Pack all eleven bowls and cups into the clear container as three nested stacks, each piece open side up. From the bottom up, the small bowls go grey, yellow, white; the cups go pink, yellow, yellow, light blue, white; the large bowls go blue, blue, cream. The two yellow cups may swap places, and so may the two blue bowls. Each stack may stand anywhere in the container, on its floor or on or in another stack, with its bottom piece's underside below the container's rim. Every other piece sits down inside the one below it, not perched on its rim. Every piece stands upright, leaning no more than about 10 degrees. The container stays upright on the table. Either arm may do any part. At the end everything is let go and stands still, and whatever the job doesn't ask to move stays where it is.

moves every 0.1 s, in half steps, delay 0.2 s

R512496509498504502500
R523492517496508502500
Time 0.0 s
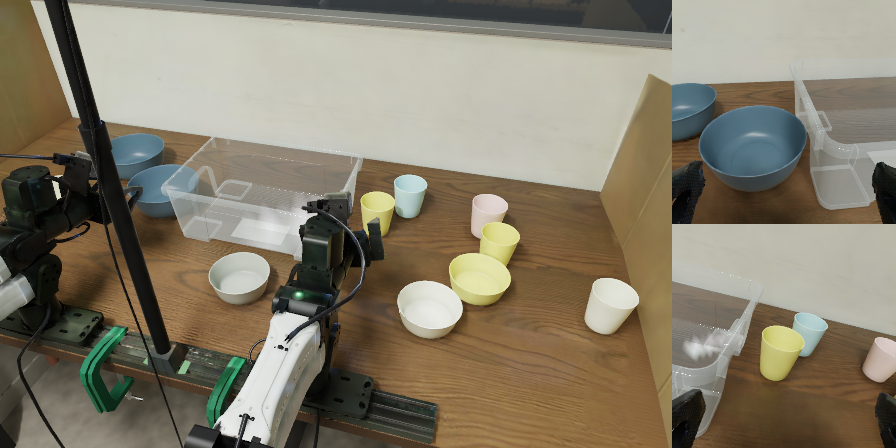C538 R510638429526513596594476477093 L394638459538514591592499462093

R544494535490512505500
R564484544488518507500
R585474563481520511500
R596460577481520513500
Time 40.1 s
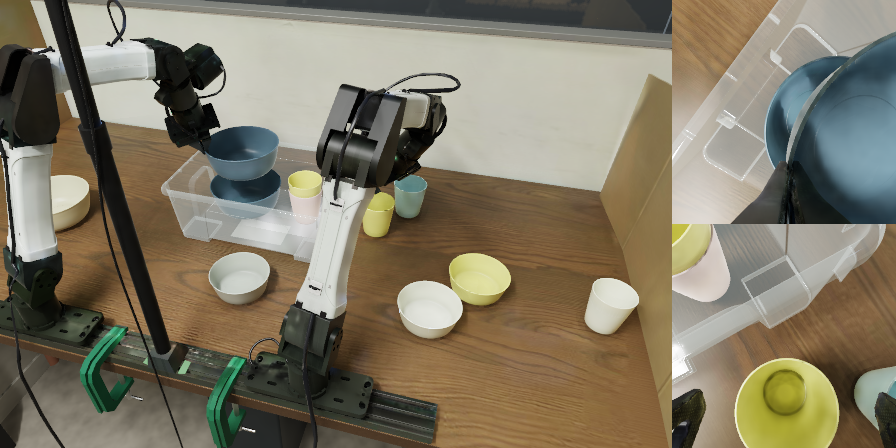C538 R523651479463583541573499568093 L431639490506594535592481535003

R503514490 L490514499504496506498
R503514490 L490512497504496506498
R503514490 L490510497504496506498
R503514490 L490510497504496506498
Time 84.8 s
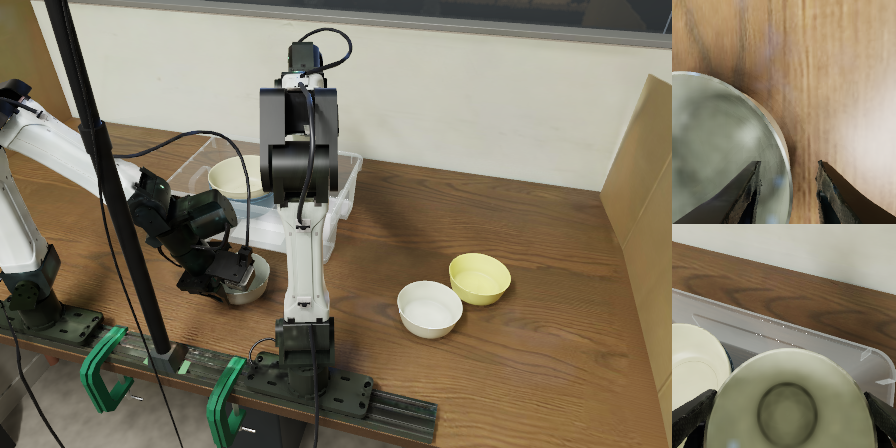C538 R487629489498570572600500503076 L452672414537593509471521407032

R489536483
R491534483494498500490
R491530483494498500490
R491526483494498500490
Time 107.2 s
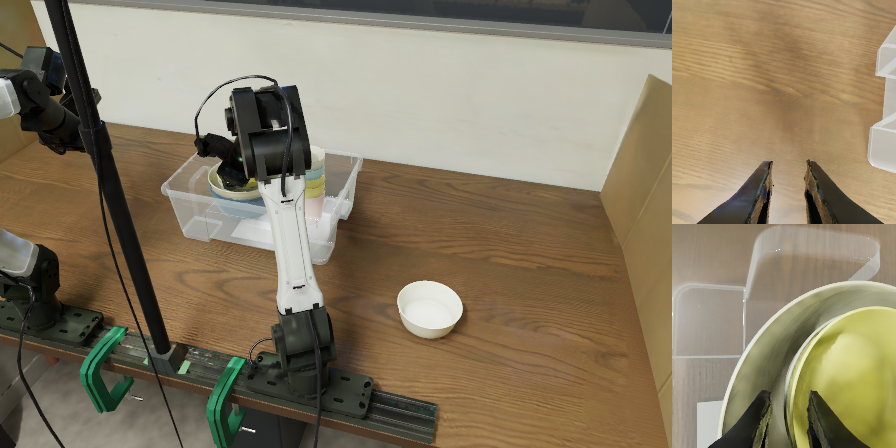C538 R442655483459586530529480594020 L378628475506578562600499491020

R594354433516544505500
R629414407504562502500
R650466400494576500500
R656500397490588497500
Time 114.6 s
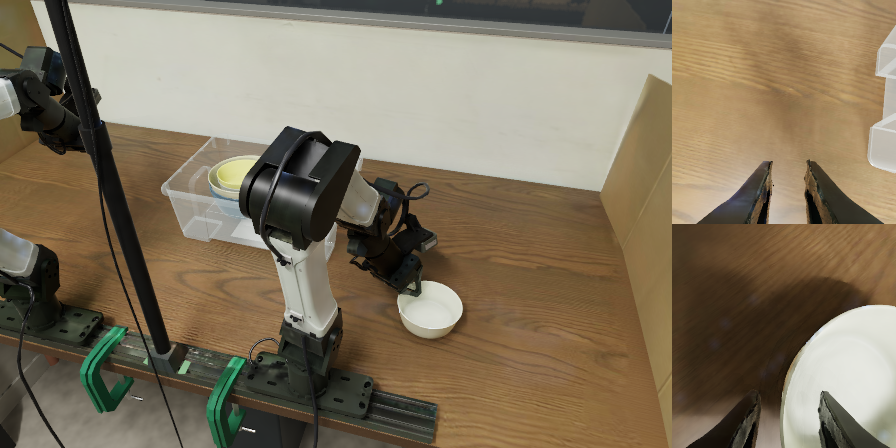C538 R539672420551585513558477422032 L378628475506578562600499491020

R498500502500498500491
hold
hold
hold
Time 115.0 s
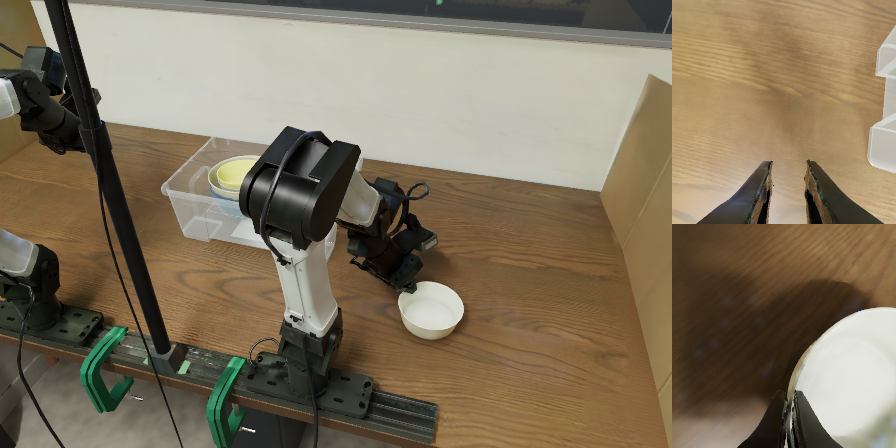C538 R540672420551585513558477422004 L378628475506578562600499491020

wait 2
R505484512506500496496
R511466525512500495496
R511448523512500495496
R511430521512500495496
R503386520512496495496
R497352522512492493496
R472330531514480493496
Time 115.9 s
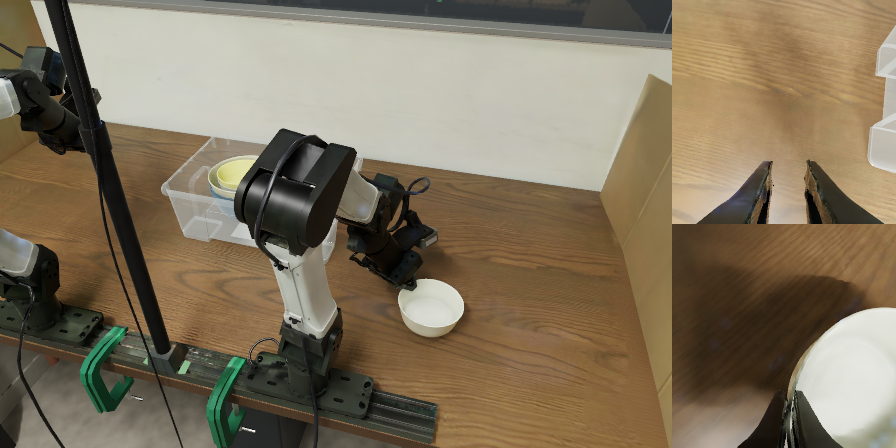C538 R539667418550586512559477422004 L378628475506578562600499491020

R448328537514468493496
R414350541510454497496
R395370542508444498496
R379390549506434500496
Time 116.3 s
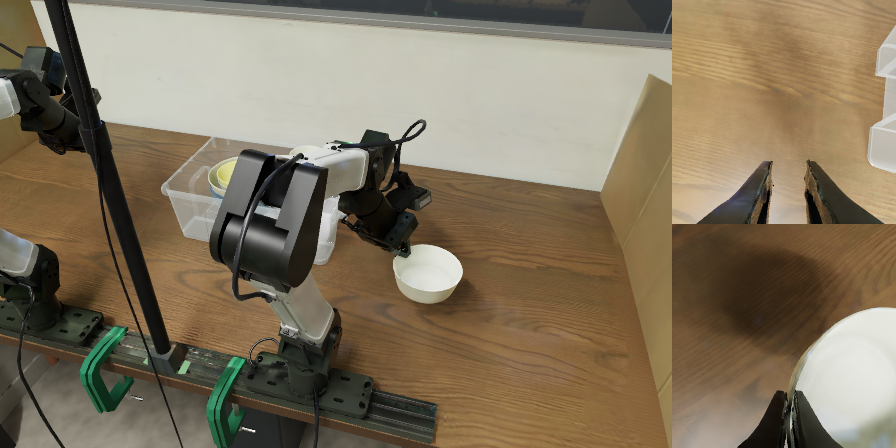C538 R530643420548585520569476432004 L378628475506578562600499491020

R371398555506428500496
R362406562506424500496
R358410568508422500496
R356426576504424502496
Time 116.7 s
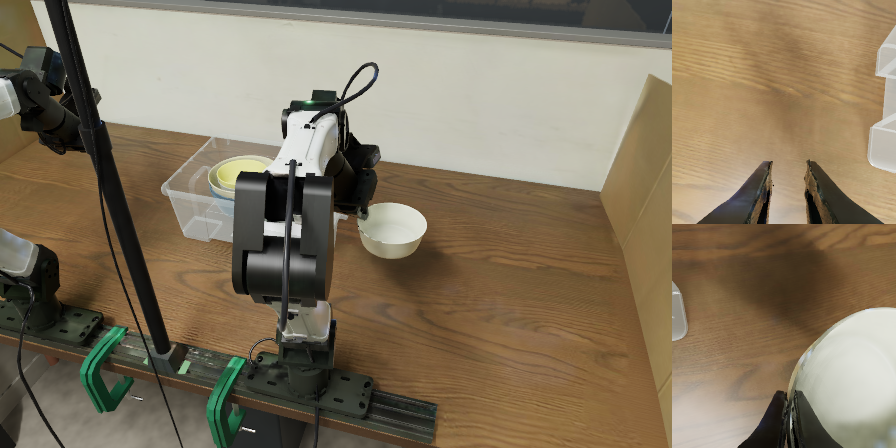C538 R509629428536586536591476465004 L378628475506578562600499491020

R353438580502424502496
R353452586502430502496
R353458590502434502496
R356464600504442502496
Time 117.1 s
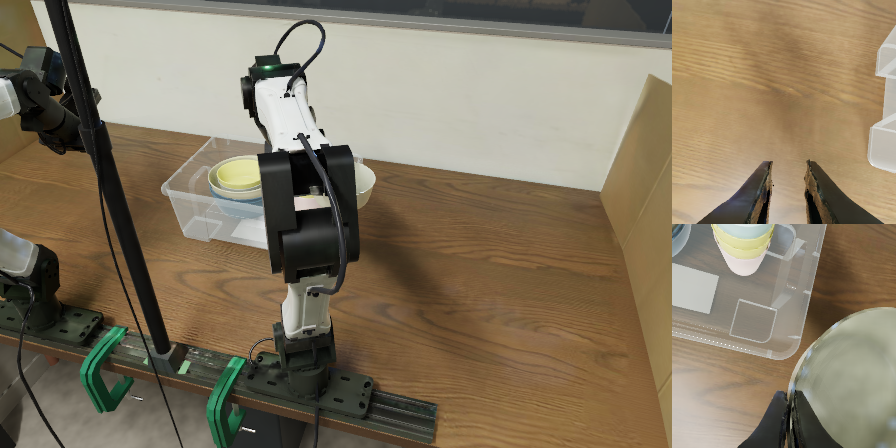C538 R485621441519586547597477504004 L378628475506578562600499491020

R358468604506448502496
R362480608506454502496
R366488613506458504496
R373504617506464504496
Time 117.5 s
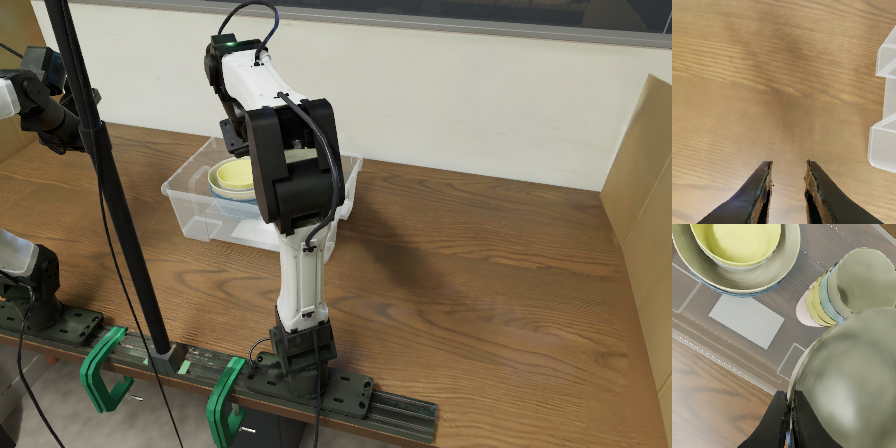C538 R462619459505586550592477531004 L378628475506578562600499491020

R381518620504470504496
R398542612504476504496
R412560607504480504496
R435564581504486504496
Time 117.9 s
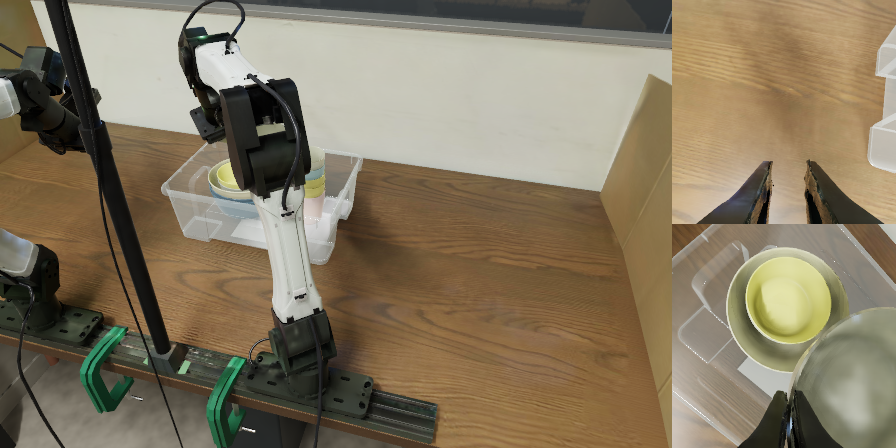C538 R444625480497586551587477544004 L378628475506578562600499491020

R451558559504488504496
R466538536504492504496
R472522527504494504496
R481508515504496502496
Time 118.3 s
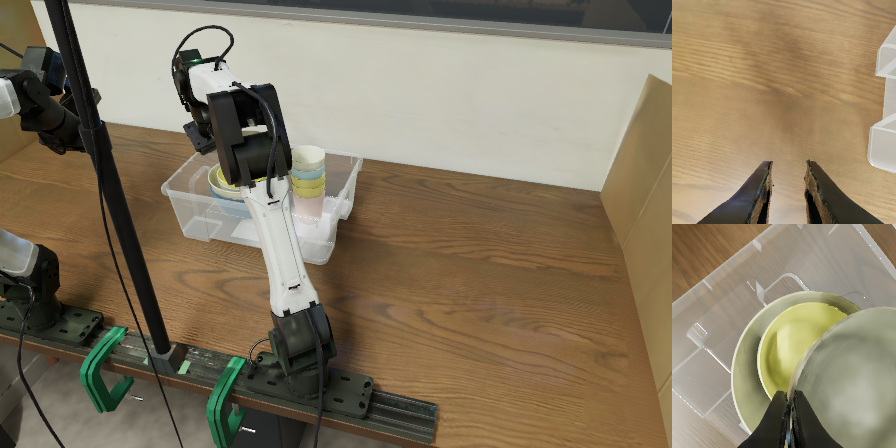C538 R437639491494586550584478549004 L378628475506578562600499491020

R483500509
R486494505
R488494505
R488494505
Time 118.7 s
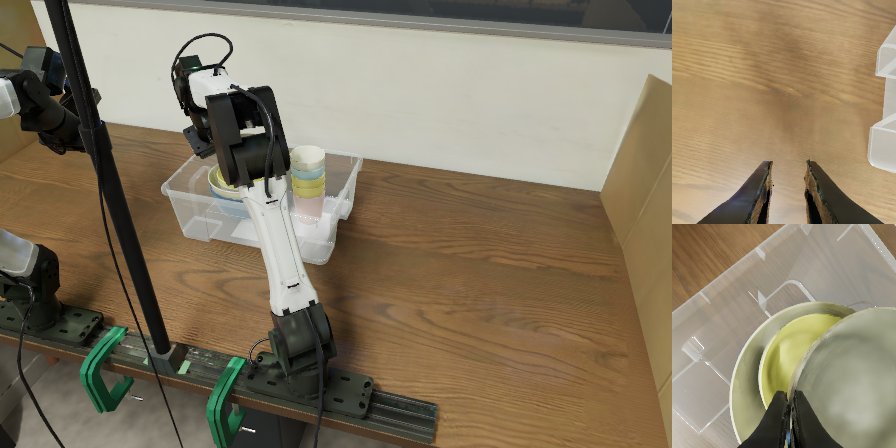C538 R436641493494586551584477549004 L378628475506578562600499491020

R488494505
R488494505
R488494505
R488494503
R488490503
R490488503
R492490504
R494492502
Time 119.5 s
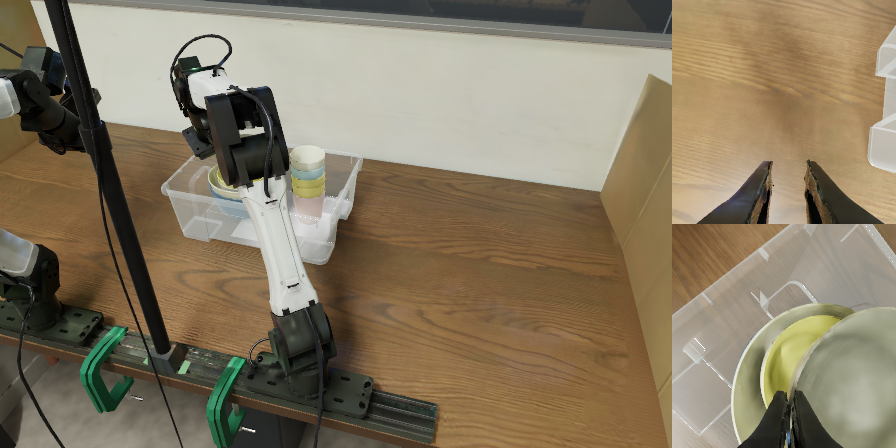C538 R436641493493586551584477549004 L378628475506578562600499491020

R494494502
R494494502
R494494502
R494494502
R494494502
R494494500
R496496500
R498496500
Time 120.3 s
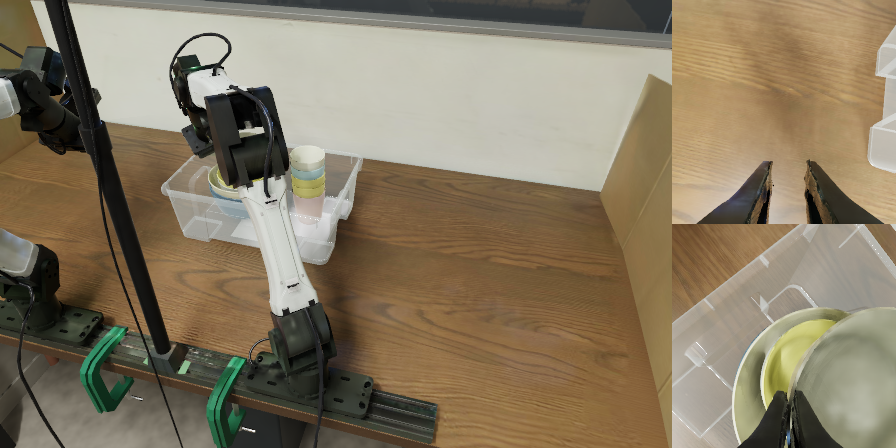C538 R435641493493585552584477549004 L378628475506578562600499491020

R498496500
R498496500
hold
R498496500
R498506500
R498514500
R498534498
R503556490
R507572484492500498496
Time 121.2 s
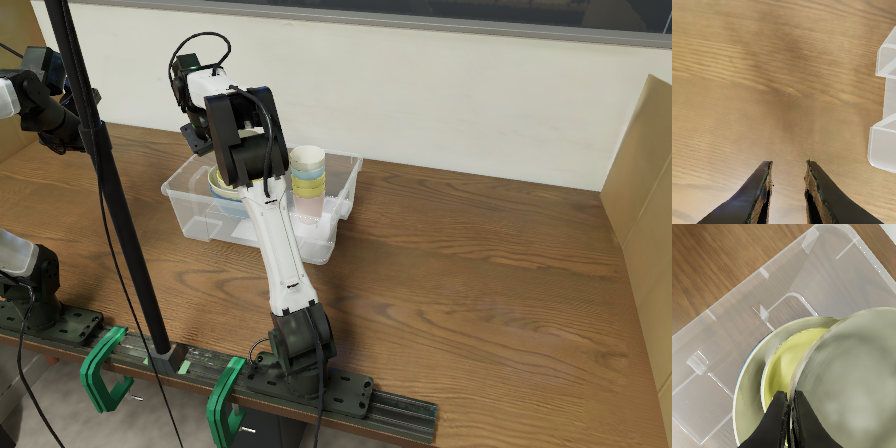C538 R434640495491583555584477549004 L378628475506578562600499491020

R507572482492500498496
R509562484492500498496
R509556482492500496496
R509548484492500496496
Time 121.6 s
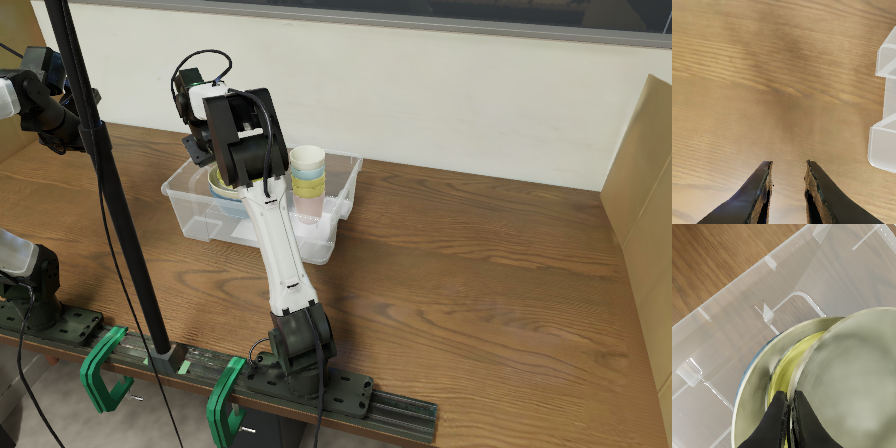C538 R434648495491583555584477549004 L378628475506578562600499491020

R509546484492500496496
R509538486492500496496
R509534484492500496496
R509530484492500496496
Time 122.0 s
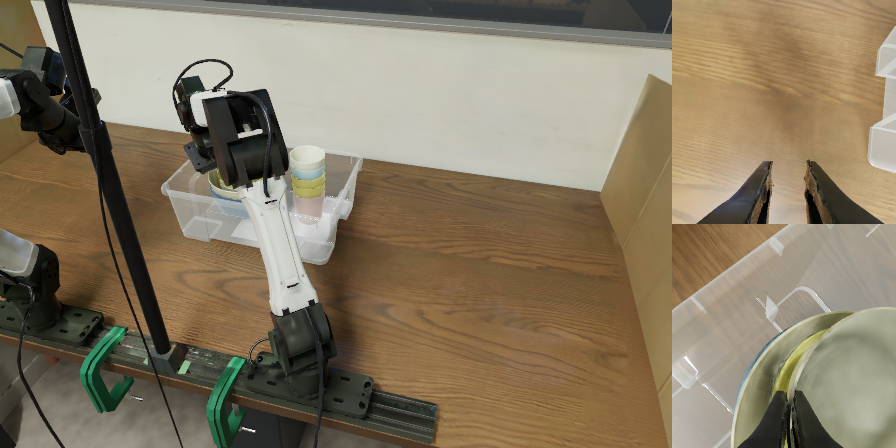C538 R434651495491583554584477549004 L378628475506578562600499491020

R509528484492500498496
R509528484492500498496
R509528484492500496496
R509528486494500496496
R509528486494500496496
R509528484492500496496
R509528484492500498496
R509526484492500498496
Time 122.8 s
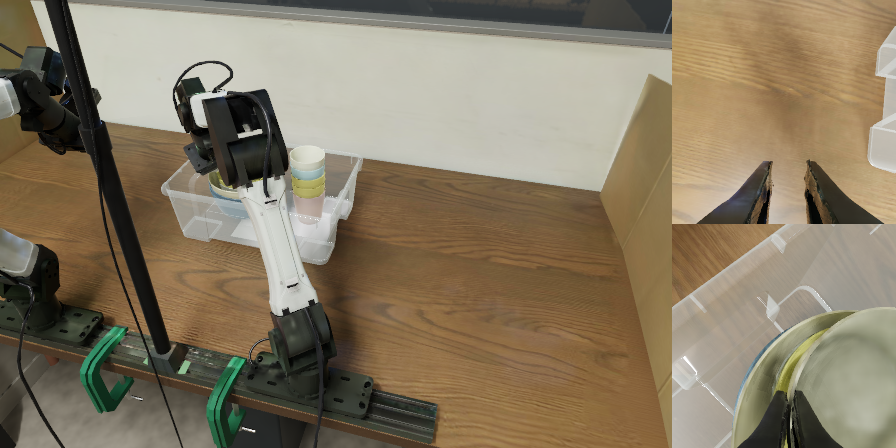C538 R434652495491583554584477549004 L378628475506578562600499491020

R509528484492500496496
R509526484492500496496
R509526486492500496496
R509526486492500496496
R509526486492500496496
R509526486494500496496
R509524486494500498496
R509524486494500498496
R507516488
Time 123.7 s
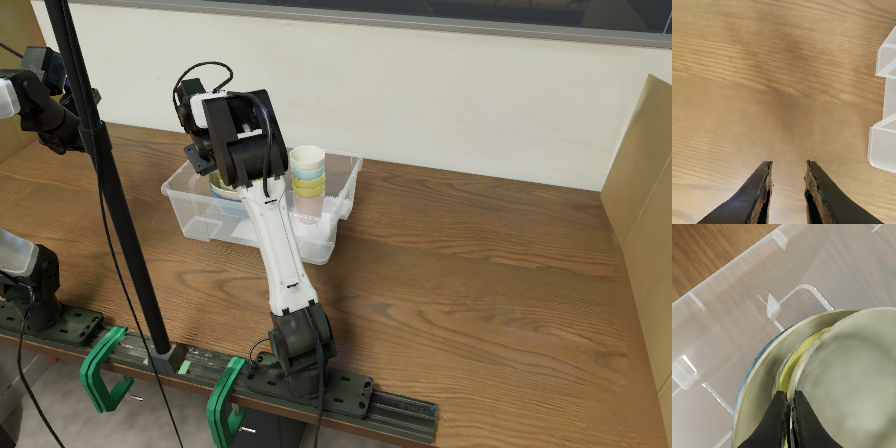C538 R434653495491584553584477549004 L378628475506578562600499491020

R507514490
R507514490
R507514490
R506512492
R506512492
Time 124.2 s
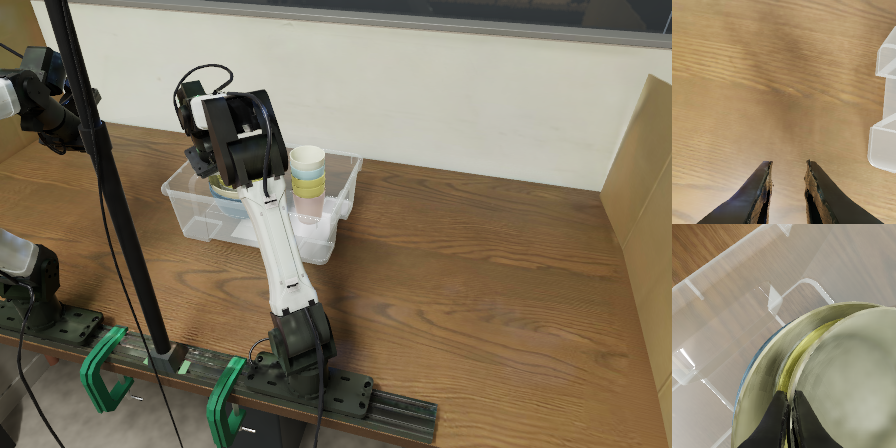C538 R434654494491584553584477550004 L378628475506578562600499491020

R506510492
R502482498504500502517
R500452506510500505517
R500438498510500505512
R498426492508500504500
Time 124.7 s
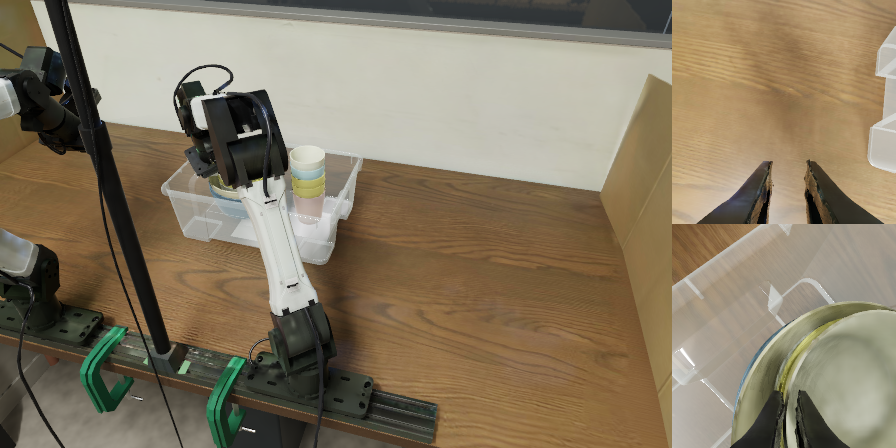C538 R434653494491584553584477550020 L378628475506578562600499491020

R499388476508498504500
R496348464512498507500
R511340441512498507500
R527350419510500507500
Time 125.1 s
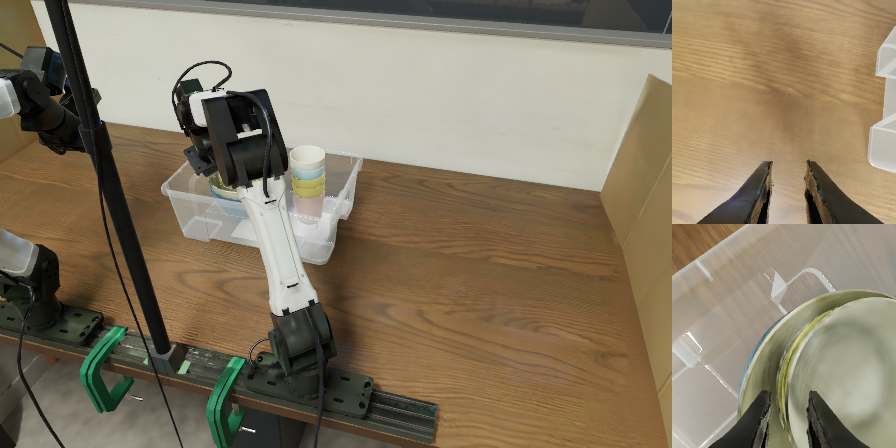C538 R434649490493587549583478552020 L378628475506578562600499491020

R549380403506502504500
R564416389500504502500
R564442399
R557452413500506502500
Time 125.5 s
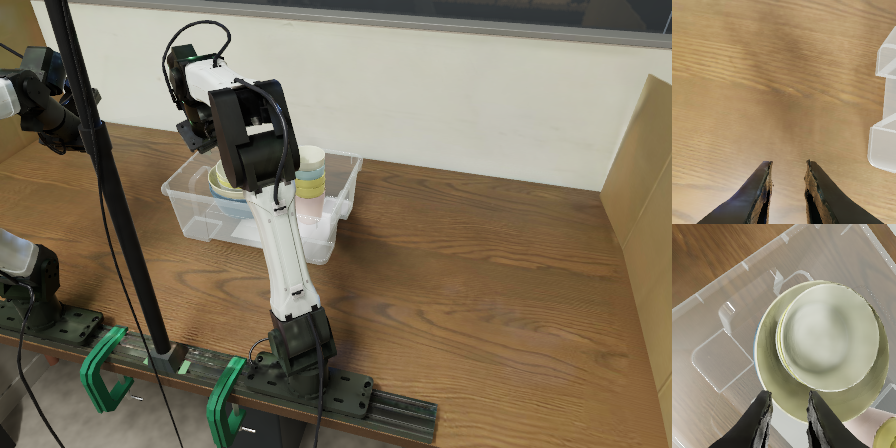C538 R440629477491585552582477552020 L378628475506578562600499491020

R544462436502506502500
R535472452500506502500
R526484469500506502500
R521492479500506502500
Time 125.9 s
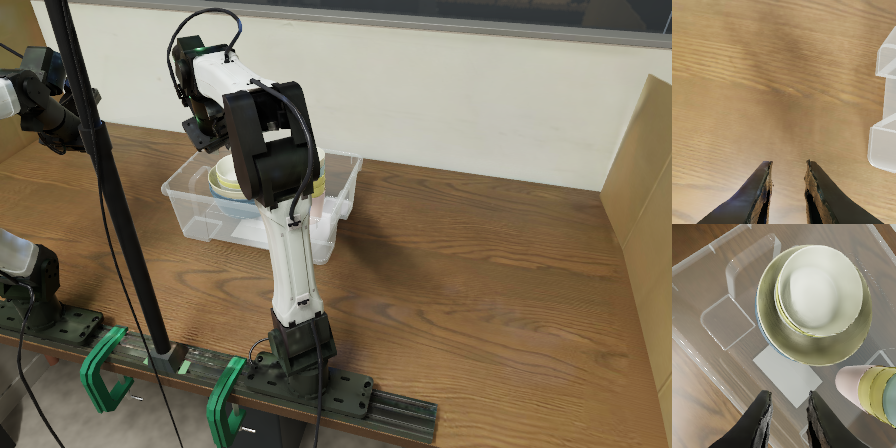C538 R445623466491585552582477552020 L378628475506578562600499491020

R519494483500506502500
R517490485500506502500
R517488485502506502500
R517488485502506502500
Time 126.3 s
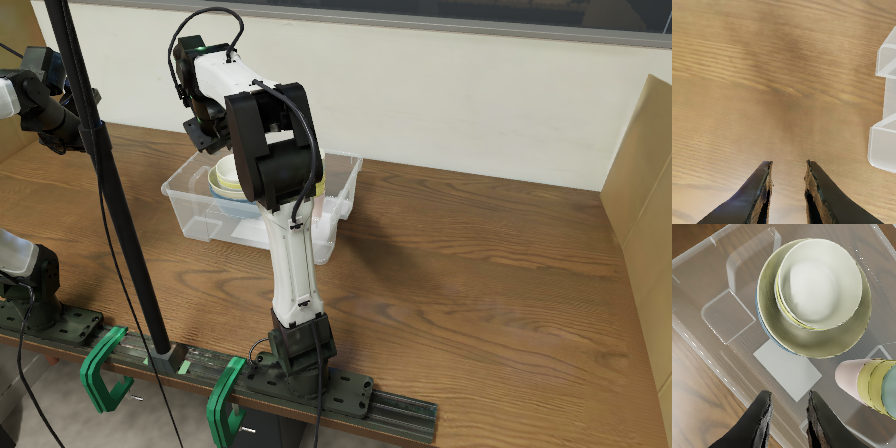C538 R446623466491586551582477552020 L378628475506578562600499491020

R517488485502506502500
R517488485502506502500
R517488485
R513488491
R510494495
R508502498
R508506498
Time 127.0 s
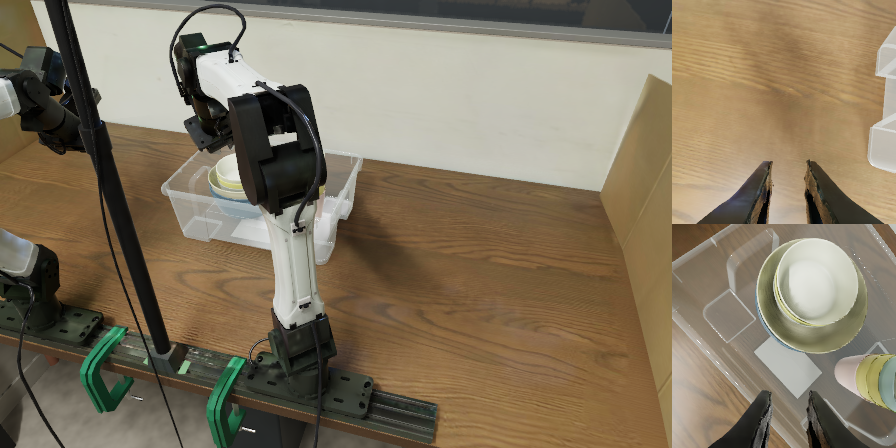C538 R447621464490585553583478551020 L378628475506578562600499491020

R506504498
R506504498
R506504498
R506504498
R506502500
R506502500
R506502500
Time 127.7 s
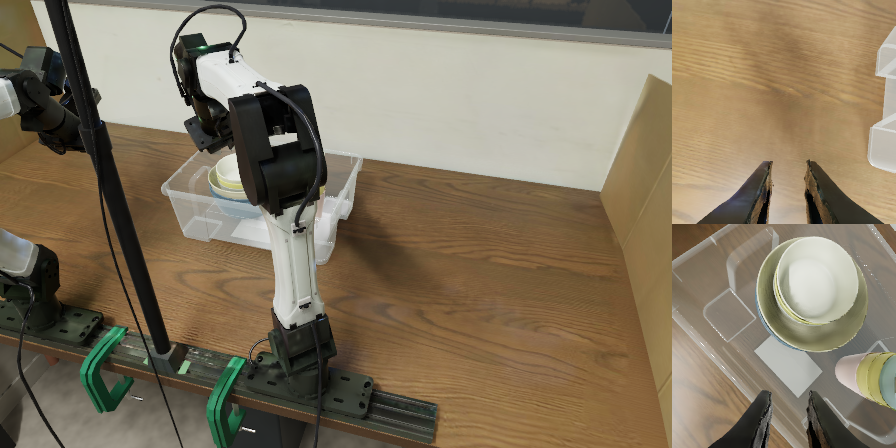C538 R447621464491585552584478550020 L378628475506578562600499491020

R506502500
R506502500
R506502500
R504502500
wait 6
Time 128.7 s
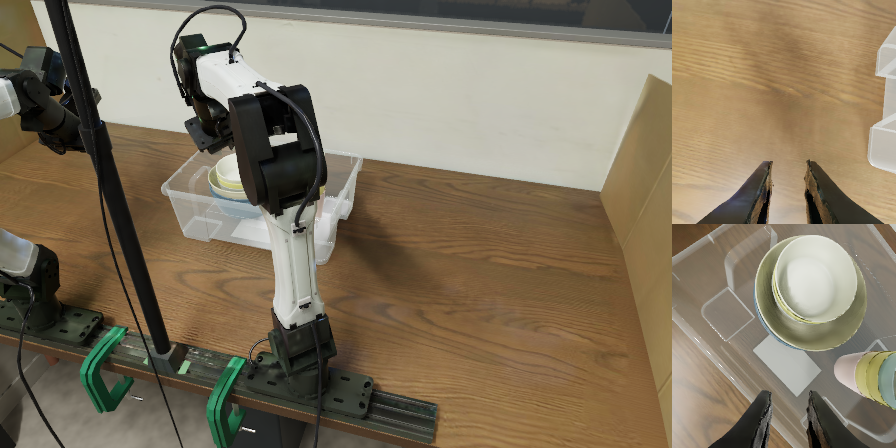C538 R447622464491585552584478550020 L378628475506578562600499491020

hold
hold
hold
hold
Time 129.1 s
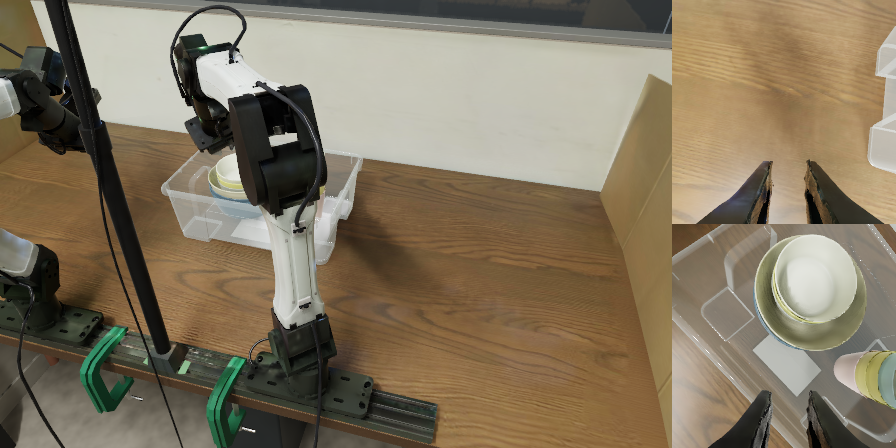C538 R447622464491585552584478550020 L378628475506578562600499491020

hold
hold
hold
hold
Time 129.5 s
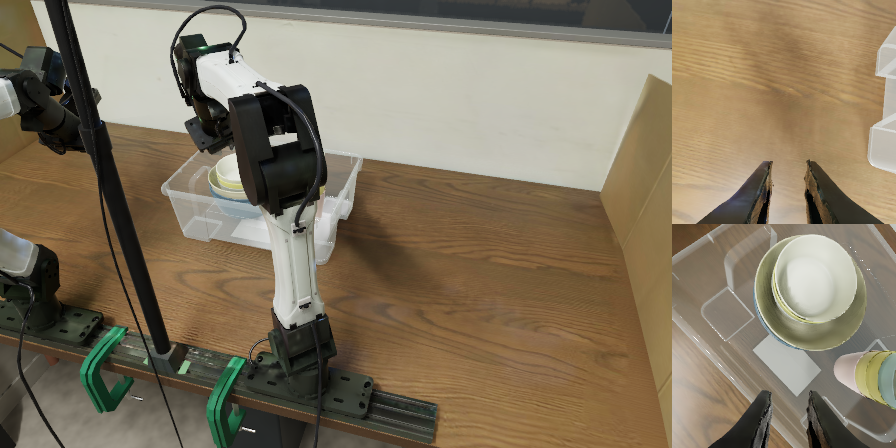C538 R447622464491585552584478550020 L378628475506578562600499491020

done
